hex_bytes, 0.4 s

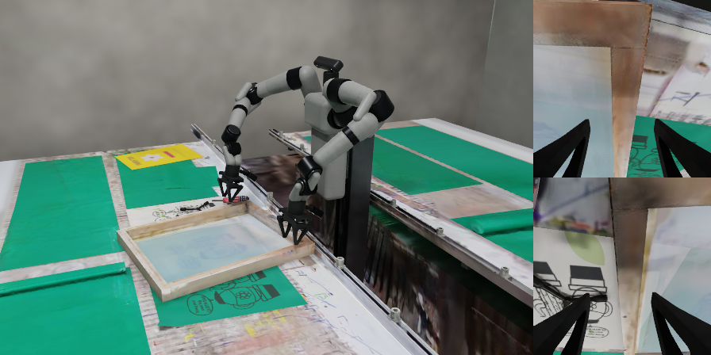R -155 738 1801, -18 98 -10, 49 0 -87, 59. L 80 740 1446, -15 98 -11, 56 0 -83, 60. Camera 818, 0 34 94, 100 0 0

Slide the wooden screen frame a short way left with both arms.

7F381B80C8057F67A95437FC82A8058077F583454D
